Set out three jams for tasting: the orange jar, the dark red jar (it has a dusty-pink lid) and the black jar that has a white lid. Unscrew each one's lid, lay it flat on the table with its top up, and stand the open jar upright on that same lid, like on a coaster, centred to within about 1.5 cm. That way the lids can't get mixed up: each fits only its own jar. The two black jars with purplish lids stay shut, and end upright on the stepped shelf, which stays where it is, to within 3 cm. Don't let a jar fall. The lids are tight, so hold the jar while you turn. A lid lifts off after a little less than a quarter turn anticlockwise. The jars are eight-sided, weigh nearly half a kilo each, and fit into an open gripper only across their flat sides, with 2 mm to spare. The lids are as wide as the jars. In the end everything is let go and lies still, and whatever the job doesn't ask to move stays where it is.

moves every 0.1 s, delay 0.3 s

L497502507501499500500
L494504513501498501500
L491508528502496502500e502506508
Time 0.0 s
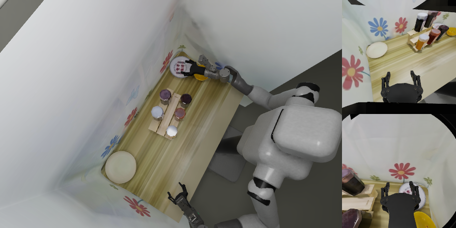C578 R520762381411529537538499593073e650755319 L503764198449558563579502561072e615736164

L488511540504494503500e503511515
L492515554505493503500
L494517561506491503500
L502517569507491504500
L508517572507491505500
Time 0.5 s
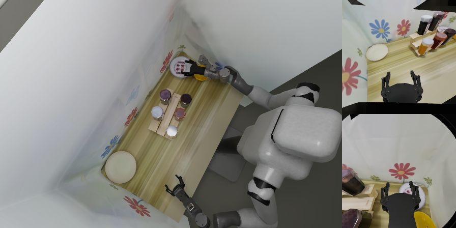C578 R520762381411529537538499593073e650755319 L498768210442555560573503568072e617739169

L518517574507491505500e529497535
L525518573507490505500e529490527
L535521569506492503500
L539521565506492502500
L533518555505493502500e509494507
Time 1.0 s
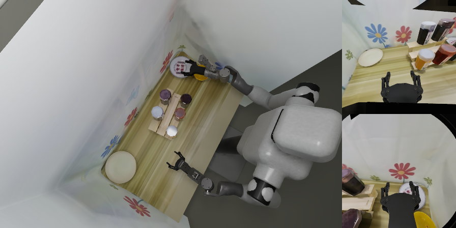C578 R520762381411529537538499593073e650755319 L500777242425543551558503582072e627744189

L529518549504495502500e498502500
L518513534
L510508522
L502502508e493505495
L501501503e493504493
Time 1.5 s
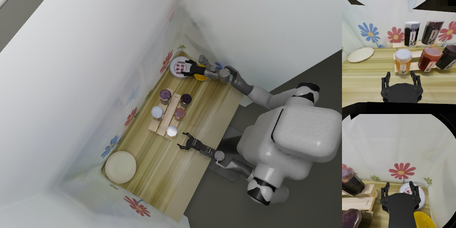C578 R520762381411529537538499593073e650755319 L515786269417535543546501589072e634741196

L500500502
hold
hold
hold
hold
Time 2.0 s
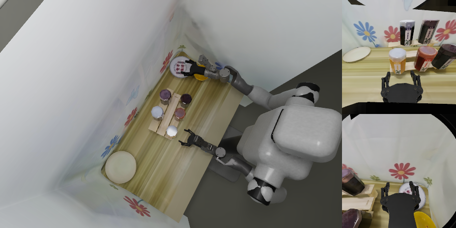C578 R520762381411529537538499593073e650755319 L517787273417534543546500589072e632742194

L497501497500503500500
L494501495500507500500
L491500491499509501500e476506465
L490499491500509501500e470505460
L494498495499506502500
L497498499
L499498501
hold
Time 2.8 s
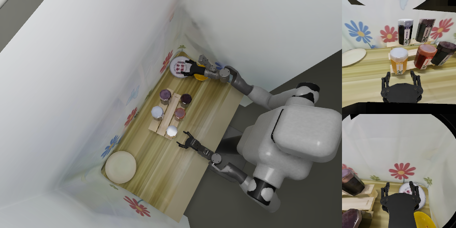C578 R520762381411529537538499593073e650755319 L514788270423535553557500582072e624744184

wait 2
L496501505500498500500
L492503510500495500500
L488506512501496499500e482512505
L486507511e475512498
L486505509
L488505508
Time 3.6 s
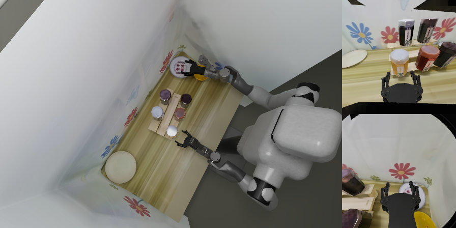C578 R520762381411529537538499593073e650755319 L511789272421534551554500584072e622746186

L490505506
L491505505e482506497
L492504504e482505494
L494503505
L494503504
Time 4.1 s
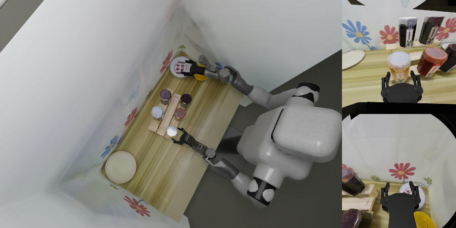C578 R520762381411529537538499593073e650755319 L505791276421534550554499584072e613751187

L493504504
L493504504
L493504505e486504499
L493503504e486503498
L494502504
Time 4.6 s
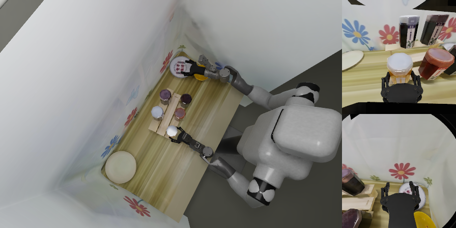C578 R520762381411529537538499593073e650755319 L502793279421534551554500584072e607753187

L497502502
hold
hold
hold
hold
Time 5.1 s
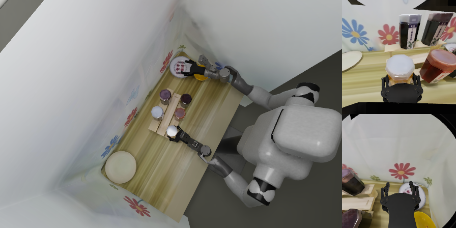C578 R520762381411529537538499593073e650755319 L499794280421534551554500584072e603754188

hold
L500500500500500500460
L500500500500500500460
L500500500500500500460
L500500500500500500460
L500500500500500500460
R502501495500499500500 L501497500
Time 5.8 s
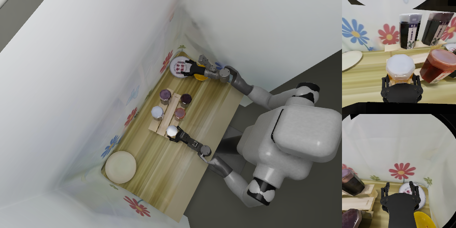C578 R520762381411529537538499593073e650755319 L499794280421534550554500584070e603754188

R503501490500498500500 L502494499
R506503479500495499500 L511490497500503500490
R509504470500492499500 L518487496500506501490
R514506460499490499500 L533491493500511502490
R516507454499489499500 L545497490501516501490
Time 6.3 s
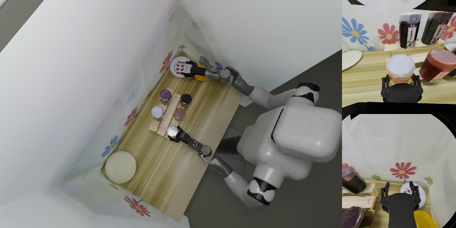C578 R521762378411529535536499593073e652755318 L501794280422535551554500584070e604753186

R518508446499487498500 L555505488500519500490
R520509441500486498500 L557506486500520501490
R522509437500485498500 L555507487500519501490
R523511434499484498500 L551506487500518501490
R524511432499484498500 L536503491500513501490
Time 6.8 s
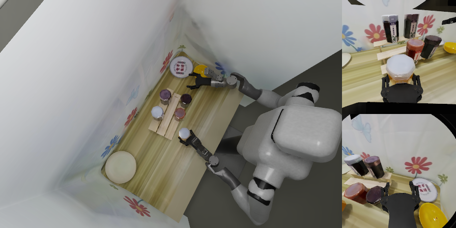C578 R528765355406531516517499599073e665753315 L522793276437535570574499567070e608743169

R525511431500484497500 L523501494500508500490e503488490
R524510431500484498500 L510498498500504501490e504495497
R523509432500484498500 L501497500
R523510435499484498500 L497495501
R522508438499485498500 L497495501
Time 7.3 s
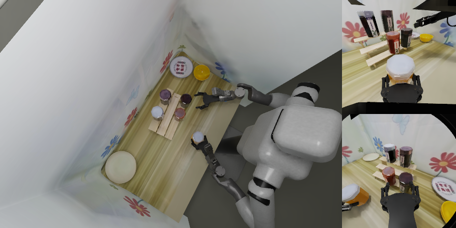C578 R539769321406533489488499599073e680746313 L542797271456535582588500547070e607732157

R520508444500487498500 L497495501
R518505448500488499500 L498495502
R515505457500490499500 L498496501
R513504463500491499500 L499497501
R509503475500494499500
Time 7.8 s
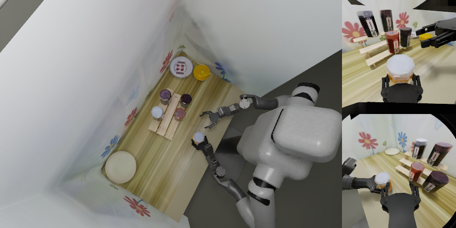C578 R550774290413536466463500593073e687742314 L542797271456535582588500547070e608732156

R506501484500496499500
R503500492
R501499497
hold
hold
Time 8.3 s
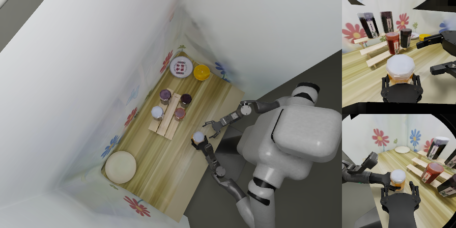C578 R554776277418538456453500588073e688741315 L542796271456535583588501547070e608732156

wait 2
R495504497
R490508493500499500500
R487509492
R487507493
R488506494
R488506494
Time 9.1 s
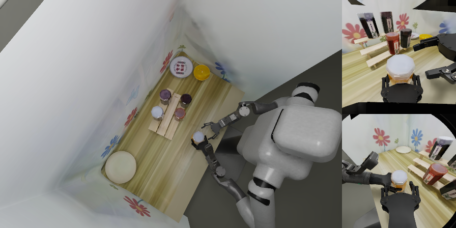C578 R552777274419538455452500588073e686743314 L542796271456535583588501547070e608732156

R490505495
R492504496
R492504497
R492504497
R492504497
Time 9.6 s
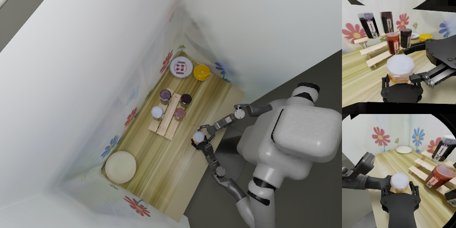C578 R547780271419538455451500587073e680747312 L542796271456535583588501547070e608732156

R491505495
R492505495
R492504496
R496503498
R498502499
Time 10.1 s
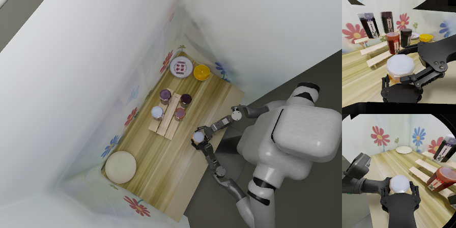C578 R543781269419538455452500587073e676749311 L542796271455535583588501547070e608732156

R500501500
hold
hold
R500501500500500500460
R500501500500500500460
R500501500499500500460
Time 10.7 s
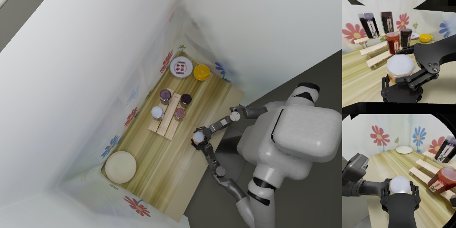C578 R541782269419538455452500587073e674750310 L542796271455535583588501547070e608732156

R500501500499500500460
R500501500500500500460
R500500500500496500490 L500500500500503499490
R500500500500493500490 L500500500500507499490
R500500500500487500490 L500500501500514501490
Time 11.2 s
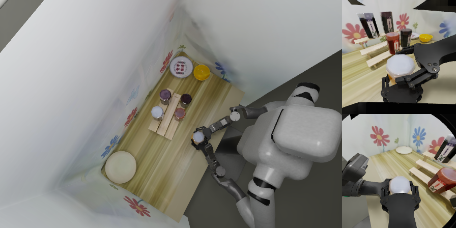C578 R541782269419538455452500588072e674750311 L542796271455535583588501547070e607732156

R501500499500481500490 L500500500500519501490
R500498499500477501490 L499499500500523501490
R499497500501475501490 L498498500500525501490
R498498500501473501490 L497499500500526501490
R498498501500473501490 L496499500500526501490
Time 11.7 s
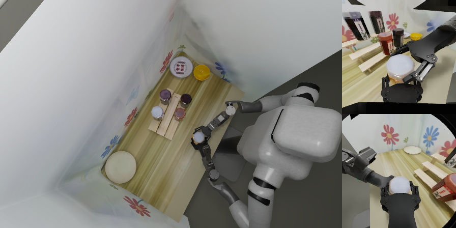C578 R542783268432538438433501574071e666751320 L543796271476535591597499526070e597731153

R497498502501477501490 L495499500500523501490
R496498502501480501490 L493499501501520501490e472512515
R496498502500485501490 L494500501501514501490e482511514
R495498502501491501490e475490517 L493500501500508501490
R498492501501496501490e487489519 L496501500499503500490
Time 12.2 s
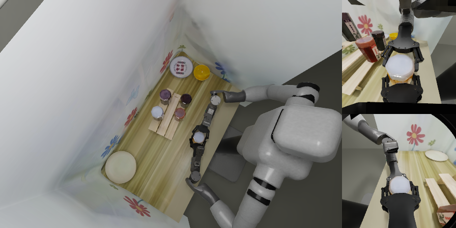C578 R544782267467537413407501536071e645751334 L545796271521535592598499478070e577733155

R499486502 L497500500
R500482500 L498501499
R499481500 L498501499
R499488500e497493511 L498501499
R499495501e497494509 L498501499
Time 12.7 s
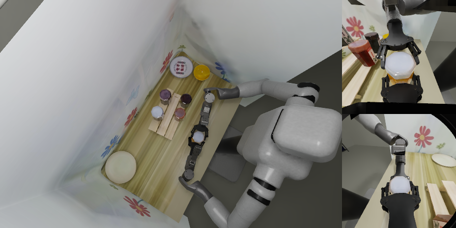C578 R543779267477538410403500525071e636747341 L544796271531535589594501467070e571735158

L498501499
hold
hold
hold
hold
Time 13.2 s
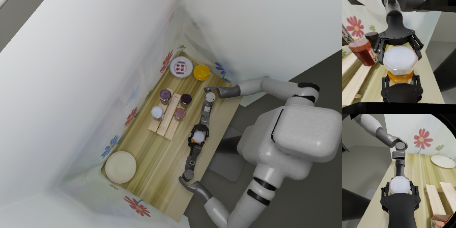C578 R543775267477538410403500525071e637745344 L544796271530535589595500468070e571735158

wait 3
R508496510500503500490
R515493521500507500490
R528495536500514499490
R537497546499519499490
R543518548500521499490
R543537546500522499490e573468504
R539556535499520497490e553478494
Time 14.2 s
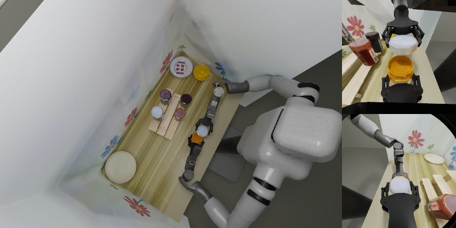C578 R550772279464537415408499539071e651742348 L543796271530535589595500468070e572735158

R533567527500517497490
R522567516499511497490
R512561507499506497490
R504546502500503498490
R501534501
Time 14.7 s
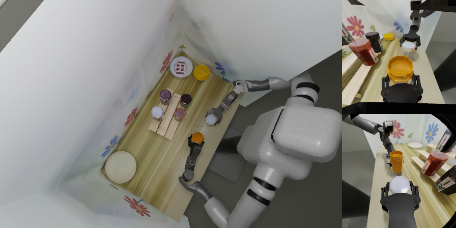C578 R566794298437537432426498568071e679733347 L543796271530535589595500468070e572735158

R499520501
R500512500
R500507500
R501506500
R501504500
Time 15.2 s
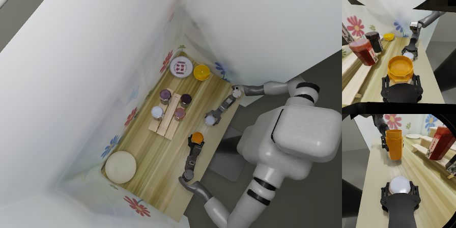C578 R568812299435538434429500571071e676739341 L543796271530535589595500468070e572735158

R501502499
hold
hold
R501501499500500500514
R501502500
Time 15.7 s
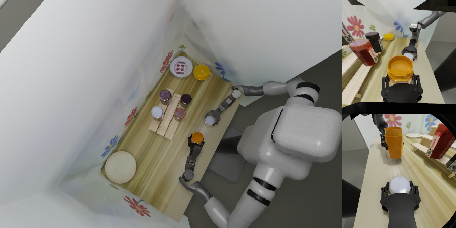C578 R568813299435538435429500571071e675740340 L543796271530535589595500468070e572735158

R501502500
R500502500
R500502500500497500500
R501502500500494500500
R499502501500494500500
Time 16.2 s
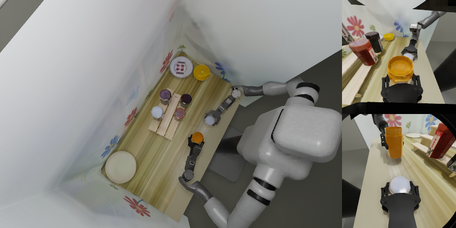C578 R568814299435538434429500571072e674740340 L543796271530535589595500468070e572735158

R499503501500493500500
R500502502500495500500
R500502503500497500500
R500499502
R500496502
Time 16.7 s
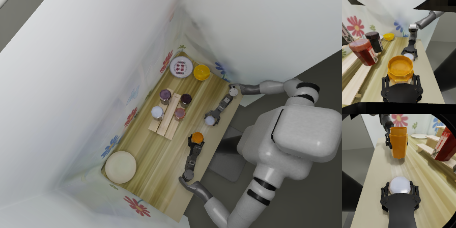C578 R568814298442537428422500563073e670742342 L543796271530535589595500468070e572735158

R500493502
R500491501
R500492501
R500493501
R499496501
